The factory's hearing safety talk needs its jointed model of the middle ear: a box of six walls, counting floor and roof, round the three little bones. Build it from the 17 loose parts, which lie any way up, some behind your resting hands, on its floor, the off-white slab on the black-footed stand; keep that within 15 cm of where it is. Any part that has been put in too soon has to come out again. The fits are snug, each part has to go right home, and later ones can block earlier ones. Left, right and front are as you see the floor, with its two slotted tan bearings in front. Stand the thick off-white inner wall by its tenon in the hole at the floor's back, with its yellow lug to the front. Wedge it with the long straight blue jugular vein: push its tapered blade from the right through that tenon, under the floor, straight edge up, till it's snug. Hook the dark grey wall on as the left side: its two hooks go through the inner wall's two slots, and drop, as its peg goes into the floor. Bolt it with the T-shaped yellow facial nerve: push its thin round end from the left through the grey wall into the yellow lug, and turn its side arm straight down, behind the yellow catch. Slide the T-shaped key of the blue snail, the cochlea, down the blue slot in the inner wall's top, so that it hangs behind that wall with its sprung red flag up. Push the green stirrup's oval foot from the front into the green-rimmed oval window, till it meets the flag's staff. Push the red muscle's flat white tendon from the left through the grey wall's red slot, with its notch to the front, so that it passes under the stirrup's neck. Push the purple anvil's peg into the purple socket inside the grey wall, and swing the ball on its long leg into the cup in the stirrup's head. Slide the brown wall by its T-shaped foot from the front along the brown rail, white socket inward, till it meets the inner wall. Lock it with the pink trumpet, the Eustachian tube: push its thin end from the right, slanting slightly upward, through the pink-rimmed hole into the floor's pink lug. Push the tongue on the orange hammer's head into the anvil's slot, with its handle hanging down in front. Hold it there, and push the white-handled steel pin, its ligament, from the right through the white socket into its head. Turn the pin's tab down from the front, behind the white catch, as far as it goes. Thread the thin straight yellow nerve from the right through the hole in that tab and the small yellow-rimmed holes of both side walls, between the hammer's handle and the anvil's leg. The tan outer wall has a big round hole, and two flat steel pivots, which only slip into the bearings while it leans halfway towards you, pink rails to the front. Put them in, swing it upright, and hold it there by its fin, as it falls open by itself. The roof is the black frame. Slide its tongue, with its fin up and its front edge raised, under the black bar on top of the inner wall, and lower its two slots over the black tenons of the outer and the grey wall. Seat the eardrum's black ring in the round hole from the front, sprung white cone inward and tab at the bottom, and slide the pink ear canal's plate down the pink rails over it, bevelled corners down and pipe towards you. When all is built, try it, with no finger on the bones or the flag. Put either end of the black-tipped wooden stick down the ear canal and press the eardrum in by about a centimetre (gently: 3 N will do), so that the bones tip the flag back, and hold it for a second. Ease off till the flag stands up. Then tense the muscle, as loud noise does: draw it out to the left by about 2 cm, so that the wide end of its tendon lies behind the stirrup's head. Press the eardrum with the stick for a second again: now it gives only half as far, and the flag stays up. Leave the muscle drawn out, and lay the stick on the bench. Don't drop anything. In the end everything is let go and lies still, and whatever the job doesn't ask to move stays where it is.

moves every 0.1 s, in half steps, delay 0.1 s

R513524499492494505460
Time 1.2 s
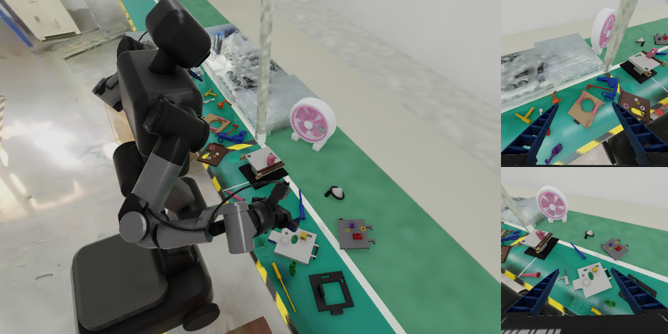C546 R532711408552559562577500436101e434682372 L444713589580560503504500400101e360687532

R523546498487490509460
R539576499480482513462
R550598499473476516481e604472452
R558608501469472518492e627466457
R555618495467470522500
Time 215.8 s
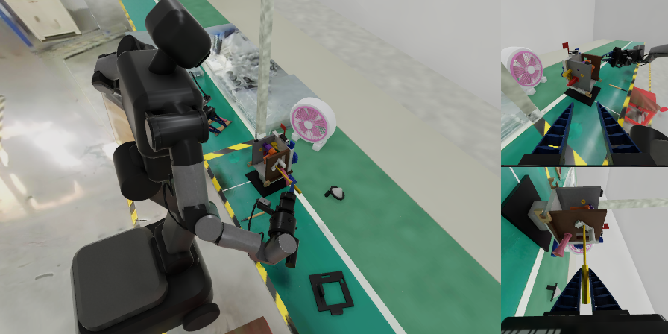C546 R543732452524500597502400500013e470699389 L475721519584528454453498412043e356674547

hold
R496498507
R491500514
R488500519
R488500519
R489500517
R488500516
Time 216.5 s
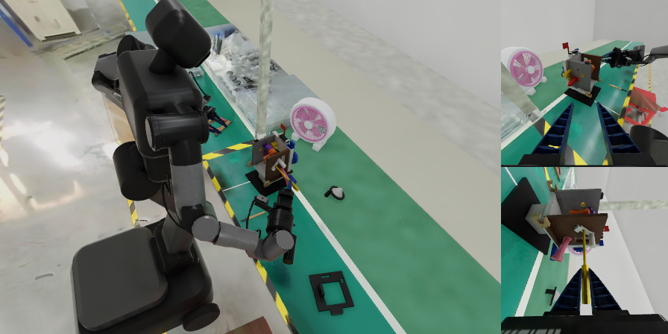C546 R541732456524500597501400500013e467700389 L475721519584528454453498412043e356674547

R488500516
R488500519
R488500519
R489500517
R489500517
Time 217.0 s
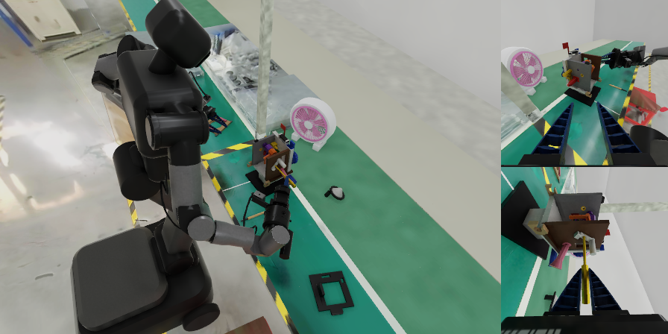C546 R539731460524500597501400500013e464701390 L475721519584528454453498412043e356674547

R488500519
R487500518
R488500516
R489500517
R489500517501502498490
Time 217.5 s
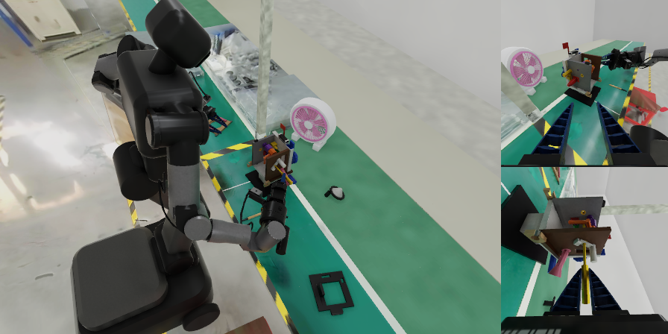C546 R536731464524500597501400500013e461701391 L475721519584528454453498412043e356674547

R488500519
R488500519
R489500517
R489500517
R489500517
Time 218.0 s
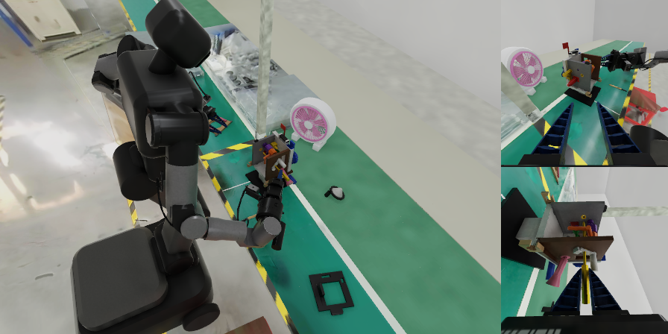C546 R533731468525500597501400499013e458702393 L475721519584528454453498412043e356674547

R489502517
R490500515
R491500514
R494500510
R495500508
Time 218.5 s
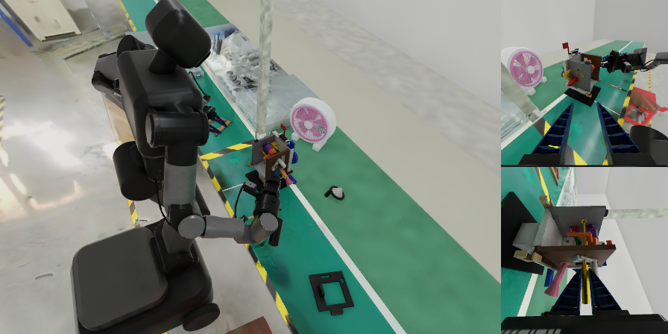C546 R531731472525500597501400499013e455703394 L475721519584528454453498412043e356674547

R495500508
R494500510
R494500510
R494500510
R496500507
